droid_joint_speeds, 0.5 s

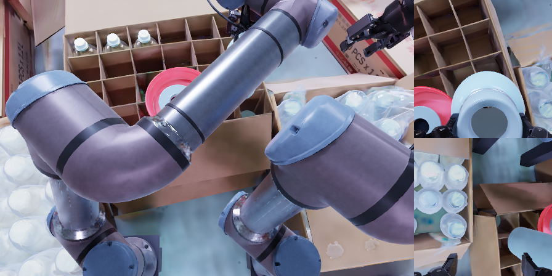R joints 47 -79 76 -71 -74 -49, 507 -403 687, 1 38 -92, -8 92 38, 83. L joints 45 -67 64 -86 -88 -215, 562 -141 653, -1 4 -100, -16 -99 -4, 77. Camera 36 -1 1291, 36 -2 -93, -3 -100 1

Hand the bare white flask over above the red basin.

[0.19, -0.08, 0.08, -0.17, -0.27, 0.18, 0.00, 0.00, 0.00, 0.00, 0.00, 0.00, 0.00, 0.25]
